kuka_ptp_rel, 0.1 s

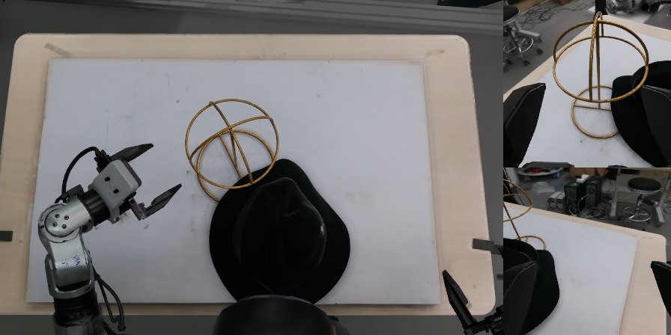R joints 18 -20 -64 -36 33 37 70, 180 -277 304, 88 40 -27, 41 -91 -3, 82. L joints -21 40 24 -15 -11 35 -70, 308 181 266, 61 -71 -36, -78 -61 -12, 71. Camera 105 33 1074, 25 1 -97, 5 -100 0

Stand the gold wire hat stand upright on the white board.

L: PTP_REL {A1 -0.55, A2 -0.03, A3 -0.40, A4 0.77, A5 0.13, A6 -0.69, A7 -0.06}
L: GRIP(69.6)
